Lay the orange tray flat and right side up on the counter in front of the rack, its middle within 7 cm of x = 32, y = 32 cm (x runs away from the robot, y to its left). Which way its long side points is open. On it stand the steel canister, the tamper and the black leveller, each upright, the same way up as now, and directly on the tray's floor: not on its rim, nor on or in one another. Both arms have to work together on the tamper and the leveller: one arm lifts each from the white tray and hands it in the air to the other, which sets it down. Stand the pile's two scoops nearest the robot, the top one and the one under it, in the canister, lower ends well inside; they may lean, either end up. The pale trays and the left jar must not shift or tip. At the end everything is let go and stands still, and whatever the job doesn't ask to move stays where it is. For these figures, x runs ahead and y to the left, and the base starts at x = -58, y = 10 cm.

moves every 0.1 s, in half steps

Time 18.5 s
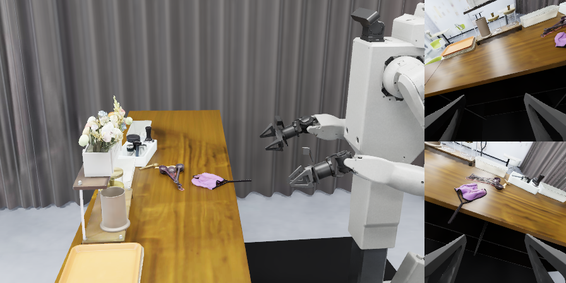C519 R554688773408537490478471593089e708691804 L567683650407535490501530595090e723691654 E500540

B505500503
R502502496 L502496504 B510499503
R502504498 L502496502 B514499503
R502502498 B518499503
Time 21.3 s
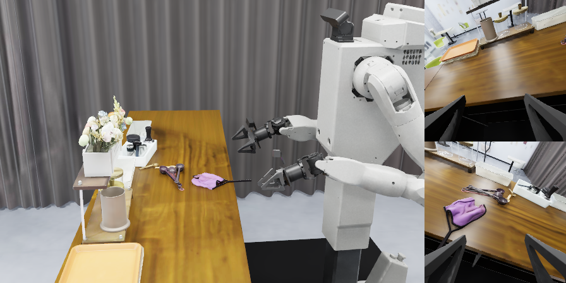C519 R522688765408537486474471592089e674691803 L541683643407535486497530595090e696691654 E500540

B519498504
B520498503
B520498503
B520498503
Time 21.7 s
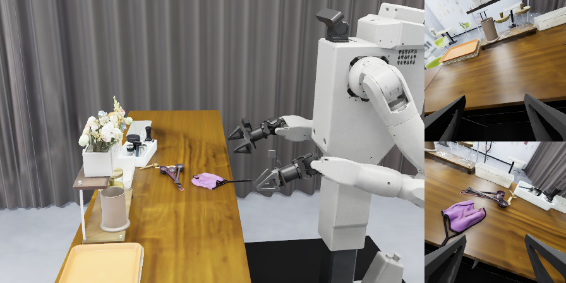C519 R517688763408537485473471592089e668691803 L536683642407535485496530595090e692691653 E500540

B520498504
B519497504
B519497504
B519498504
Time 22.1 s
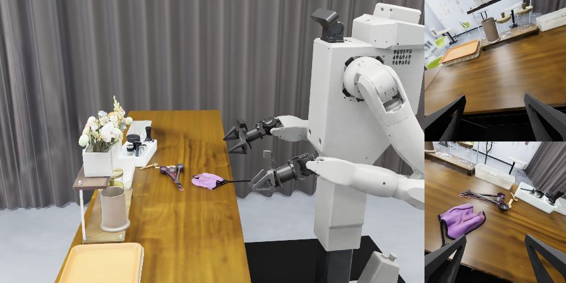C519 R511688762409537484472471592089e663691803 L532683641408535484495530595090e687691653 E500540

B519498503
B520498503
B520498504
B520498504
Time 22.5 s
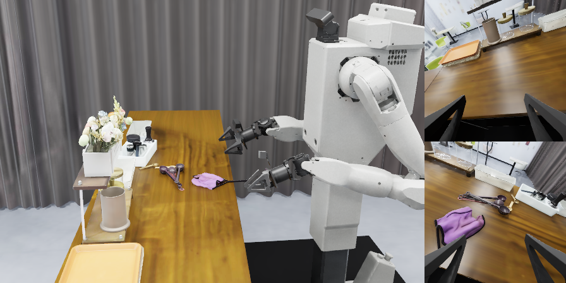C519 R506688761409537484472471591089e657691802 L527683640408535484494530595090e683691653 E500540

B520498504
B519498503
B519498503
B519498503
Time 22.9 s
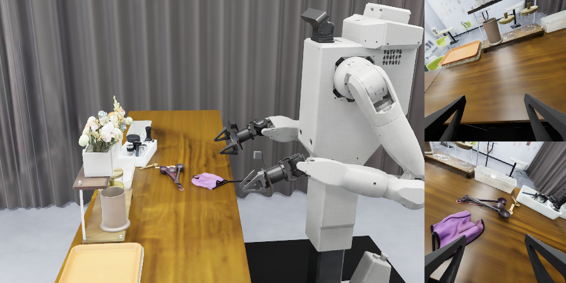C519 R501688759409537483471471591089e652691802 L523683638408535483494530595090e679691653 E500540

B519498504
B520499504
B520499504
B520499504
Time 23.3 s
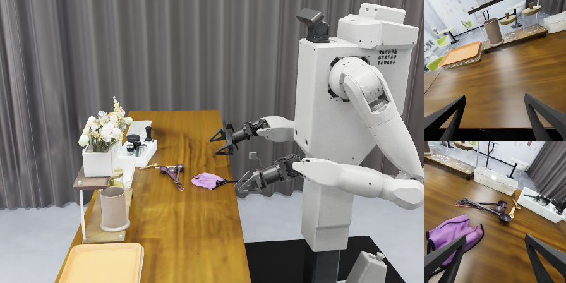C519 R496688758409537482470471591089e646691802 L519683637408535482493530595090e674691653 E500540

B520499503
B519499503
B519499503
B519499504
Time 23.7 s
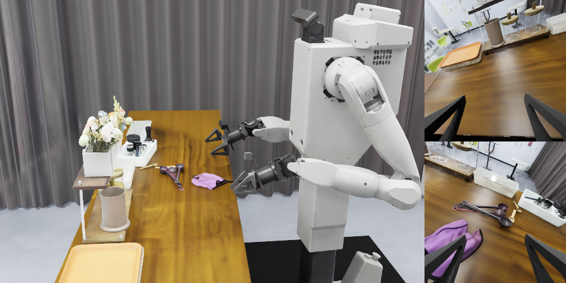C519 R491688756409537482470471591089e641691801 L515683636408535482492530595090e670691653 E500540

B520499504
B520499504
B520499504
B520500504
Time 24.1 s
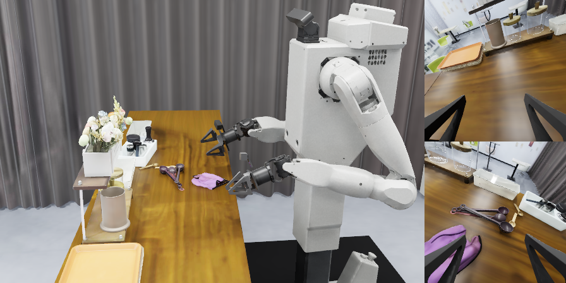C519 R486688755409537481469471591089e636691801 L511683635408535481492530595090e666691653 E500540

B520500503
B519500503
B519500503
B519500504
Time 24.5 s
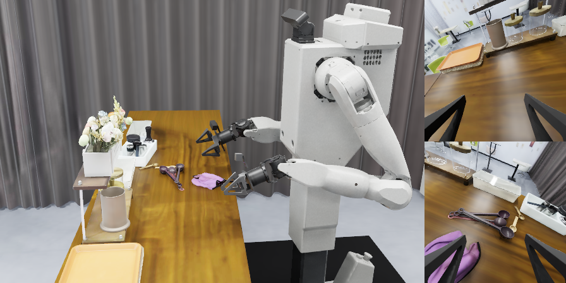C519 R481688753409537481469471590089e630691800 L506683633408535480491530595090e661691653 E500540

B520500504
B520500504
B520500503
B520500503
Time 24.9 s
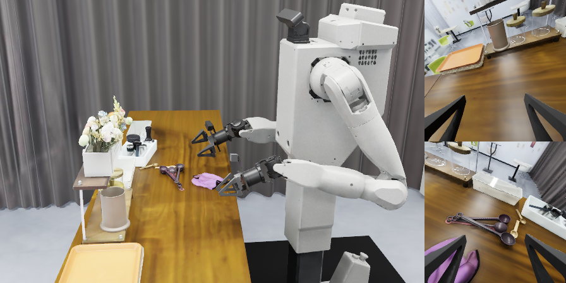C519 R477688752409537480468471590089e626691800 L503683632408535480490530595090e658691652 E500540

B520500504
B520499504
B520499504
B514500502
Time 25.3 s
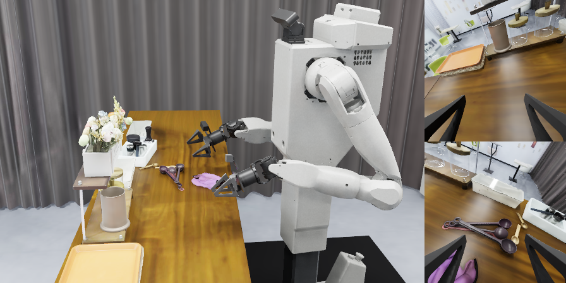C519 R471688750410537479467471590089e620691799 L498683630409535479490530595090e653691652 E500540

B509500501
hold
hold
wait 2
R488498508499496496500 L492502492497504495500
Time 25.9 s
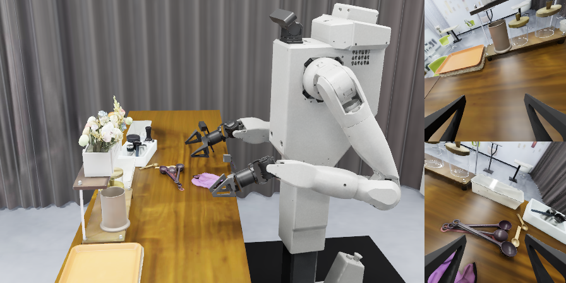C519 R470688750410537479467471590089e618691799 L497683630409535479490530595090e651691652 E500540

R474496517497490493500 L484504482494510492500
R438484539497482487500 L463502455483520484491
R409476557496474481500 L446504432475528476491
R384466570495468476500 L429506414469538466487e409460287
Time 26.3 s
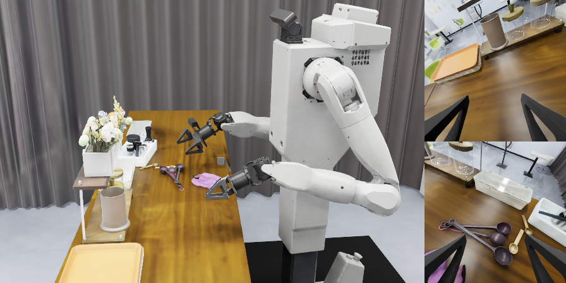C519 R459688756420548464451481585089e602691810 L492684625410543488505537593078e645690635 E500540

R374462576494464474500 L417504397462546461493e389428255
R370464583495462470500e310432631 L406508380457552453487e370394233
R363462596497458467500e298402639 L394510361450558448492e349358217
R367456617510456463500e296358659 L385510340446566441487e327324213
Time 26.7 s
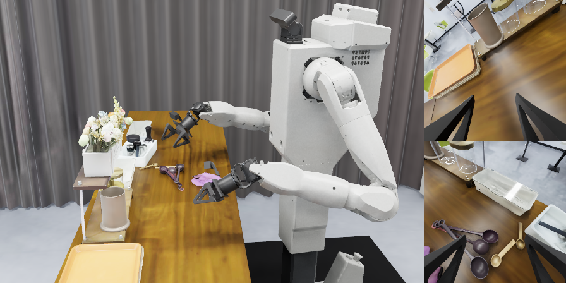C519 R444686764435556449434491574089e579685825 L483687618415553498526545585061e634684612 E500540

R367448642521452462500e289316671 L375510320439572435492e306298218
R380440666540448458489e288266682 L365504293432576429487e283284237
R386434694557444456489e289228680 L372498286434572432492e291294272
R403434685554454463494e321252654 L384494279433566433495e301304303
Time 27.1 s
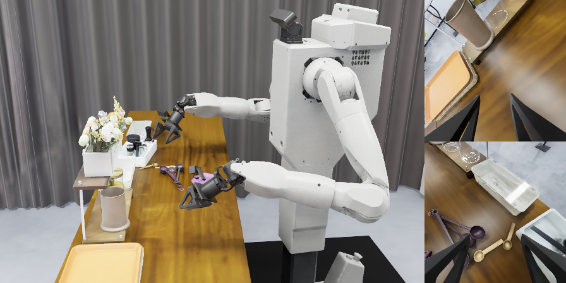C519 R435685770451567444421494561077e561672839 L472690614424564509549549572046e620675594 E500540

R415432676546464469500e353278631 L404490283438556439500e325318333
R416424708561460467495e350258620 L409488278438552441492e330330355
R428430689554468471495e379290598 L414484275438550441492e333340376
R441434667546478478500e407322577 L427480289445542446500e355358397
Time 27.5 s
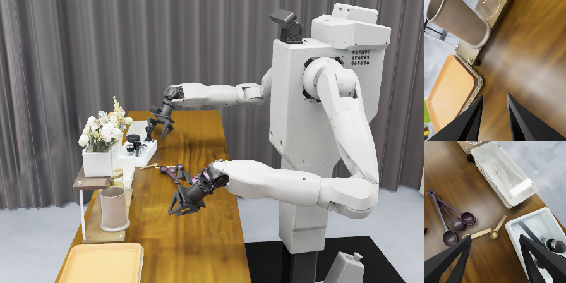C519 R429683780466578448412494548073e547656848 L464692607433573512566550556037e607666584 E500540

R440430691557472476500e402324560 L429480291445542446500e353370415
R450436665547478482500e424360544 L430480293445542446500e352382431
R450436675556470478493e413372523 L426482294446544447492e346394448
R460446649548476480493e431398515 L431482306450542450492e353406462
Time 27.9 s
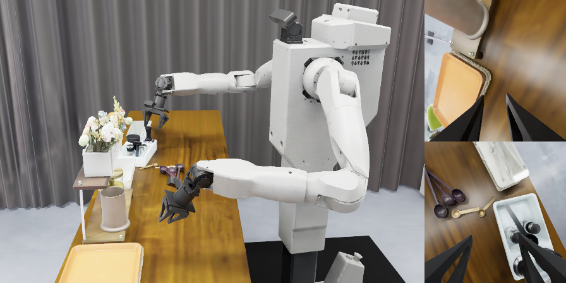C519 R424679793475587458408492538070e539642853 L459693597443581511577548542034e597659579 E500540

R454444666559468476500e416406497 L427488307448544449495e343414477
R461448643550474481500e431420497 L432486320451540452500e354424485
R458448659559468476494e420424484 L433496327454538457500e357434498
R452448674567462474493e410428473 L433506335458536460500e359444509
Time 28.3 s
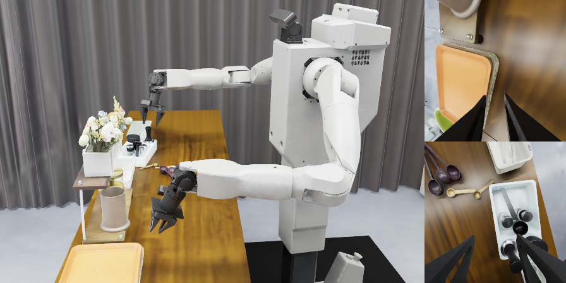C519 R420677805486595471403494525061e531635852 L452695581457590506588541523028e584652577 E500540

R453460670565464474494e414436470 L444510360466528468500e380456512
R456476658561466475500e421446468 L455512389475522474500e405468513
R466488632552472479500e436454473 L469504421484514482500e434476512
R472496606541480483500e449462480 L479494456492506492500e462486506
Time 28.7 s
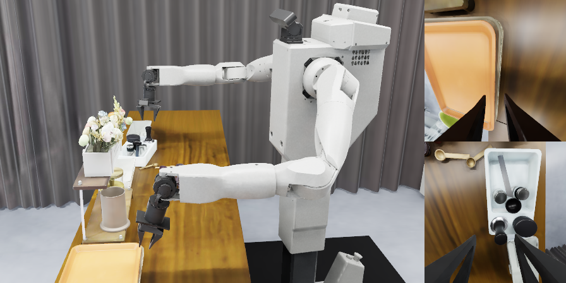C519 R417677820495599490401497513058e524630850 L447697565469595498595531510028e572648579 E500540

R478492577529486488500e464470486 L489492487
R483490545518492494500e476480490 L495496503
R488486516506498499500 L500504502
R494486501 L500504502
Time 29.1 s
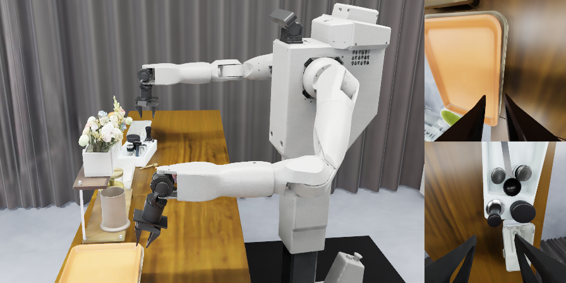C519 R414676828500600500400500509058e521627849 L445696564469595498594531509028e570647579 E500540

L500504502
L500502502
hold
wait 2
R500510500 L499508496499500496500
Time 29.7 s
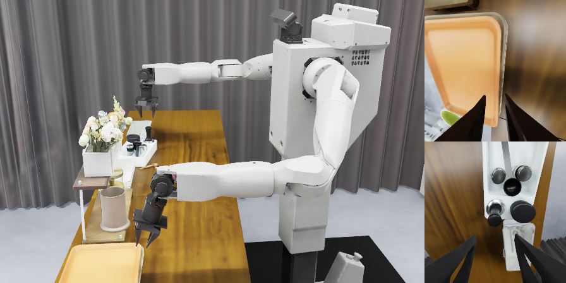C519 R414676828500600500400500508058e520627849 L445696565469595498595531509028e570647579 E500540

R502518502 L498514489500500490500
R503538505 L493530478501500478500
R505556507 L483532467502500472500
R507566506 L475532464502500472500
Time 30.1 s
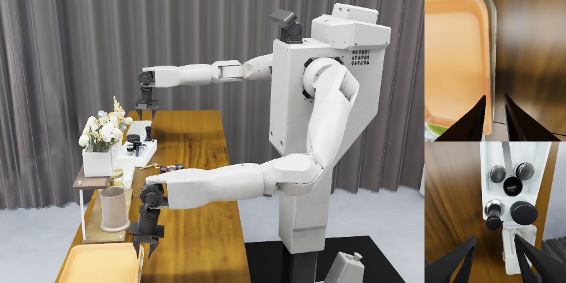C519 R414681829499600500400499508058e521628849 L446704560486599499599514508028e560647584 E500540

R507566504e504506501 L474532471502500472500
R504554499e500502500 L480530481503500480500
R502540500 L482524490501500488500
R491514502 L488516499
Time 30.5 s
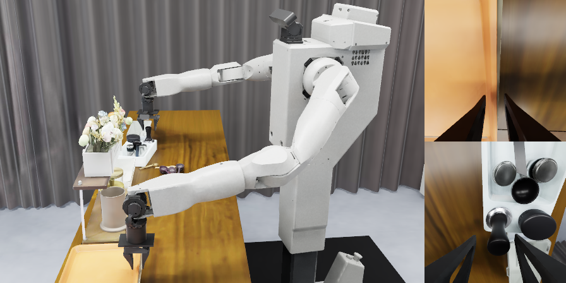C519 R416693828501600500400501507058e521630848 L443711557499600501600501508028e546644592 E500540

R496514499 L497516495
R498508500498500502460 L502512492
R498504500498500500460 L501510496
R500502500500500500473 L501504496500500500472
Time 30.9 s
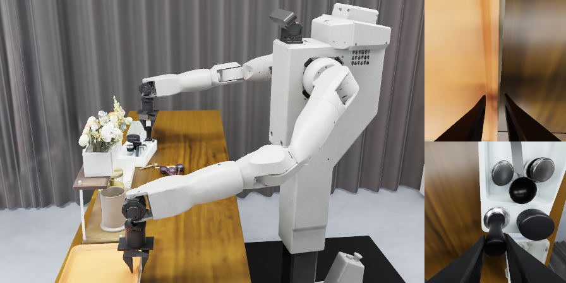C519 R415693828500600499400500508031e521630848 L443712556499600500600501508022e544644593 E500540

R498502502500500500486 L498500500500500500472
R500502502500500500486 L498500500500500500486
R500502502500500502486 L498500500500500500492
L498500500500500500492
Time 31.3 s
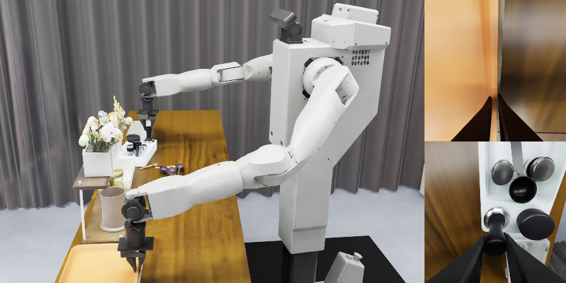C519 R415693829500600499400500508031e521630848 L443713556500600500600500508009e544644594 E500540

L498500500500500500492
hold
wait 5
R498490500 L500494500
R498480500 L502486500
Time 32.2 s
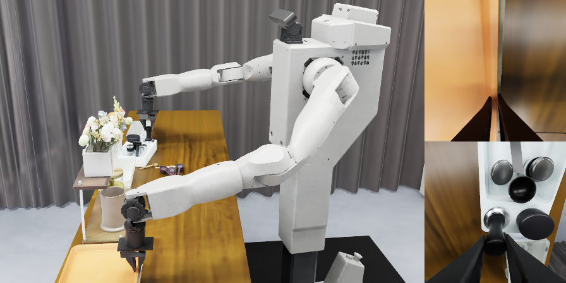C519 R415693828500600499400500508031e521630848 L443713556500600500600500508009e544644593 E500540

R500460490 L510470500
R504444481498500500490 L516456502
R507438452491502502490 L548456495
R506436430484502507490 L572458490
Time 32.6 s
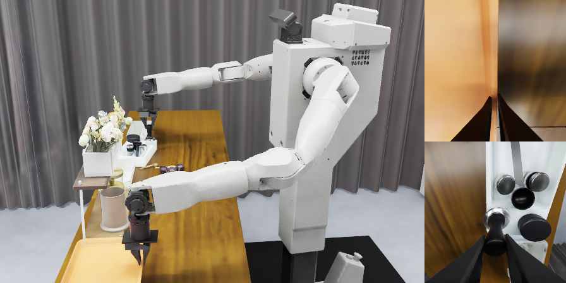C519 R417687822500600496400500508031e522629849 L448707559500600500600500506009e552645588 E500540

R513456396478502507490 L611472490
R524480378476502507490 L638488488
R528492367476502507490e509508504 L653498504e663476414
R533498366476502505490 L656494519e666458419
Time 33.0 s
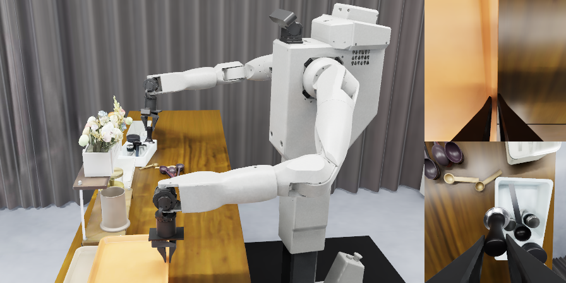C519 R421685798495598480401497511031e524630850 L468706560501600501600499507009e574645576 E500540

R528492367474502504490 L647488550e656450429
R522482368473502508490 L640482577e647444439
R525486364473502508490 L618492613e614458458
R532492362474500504490 L590498637500498500492e579476477
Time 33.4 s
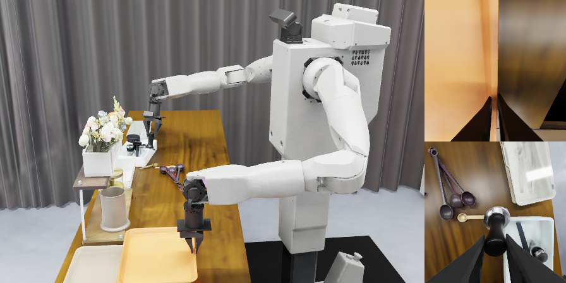C519 R426684774488593465401494515031e526636848 L487705573500600499600500509009e593640568 E500540

R532496360474500504490 L547504646
R531492353472500506490e497568458 L505506647
R531488355472500506490e499572452 L485502644
R531492355472500506490 L478500641
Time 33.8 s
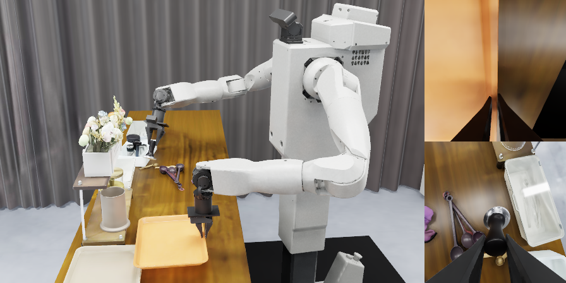C519 R431684748483585450402492519031e525647841 L491708601502600500599498510009e594644570 E500540

R536496354472500504490 L477496645
R534490354470500505490 L475496644
R532484353470500507490 L477496643e434532536
R532484353472500508490 L475498642e427528539
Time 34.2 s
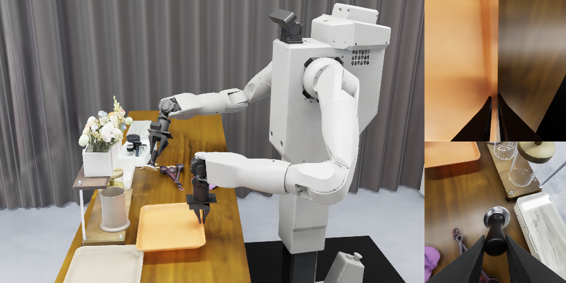C519 R436685725479576438403491522031e526660831 L489710625502600500599498510009e585652576 E500540

R532484364474498506490 L473500615
R529482373474498504490 L474508595
R517478409481498504490 L485524558
R508478438485498505490 L493536529
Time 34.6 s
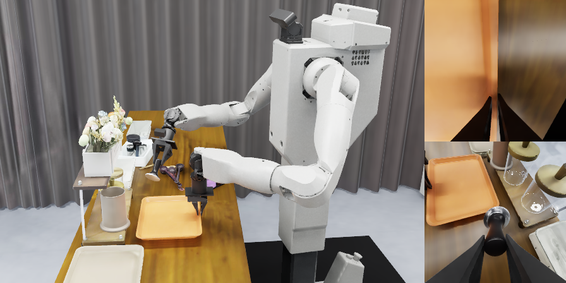C519 R442686700477565428403492524031e528672817 L486715646501600501600499508009e575658584 E500540

R501476469491498504490 L495534503e495504505
R496480491 L497530495e498498500
R494480499 L493512494
R494480499e488486509 L497506497
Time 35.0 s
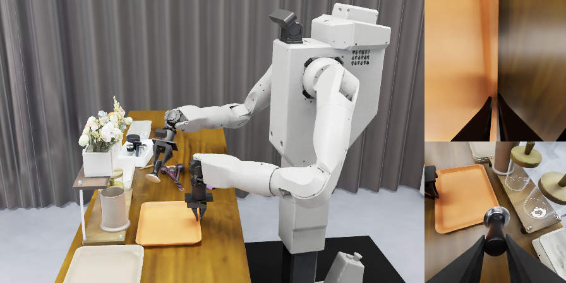C519 R442685698477564427403492524031e528674815 L486720646500600500600500508009e575659585 E500540

R495480497e488486509 L497502495500500500518
R494482499 L497502495500498500518
R494484499 L497500495500498500516
R500494498
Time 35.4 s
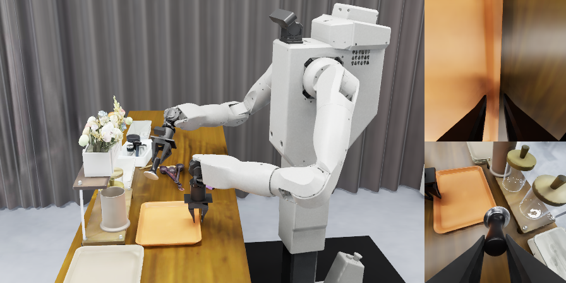C519 R441683699475563427404491525031e527672816 L485720645499600500600501509026e575659585 E500540

hold
R503502497
hold
hold
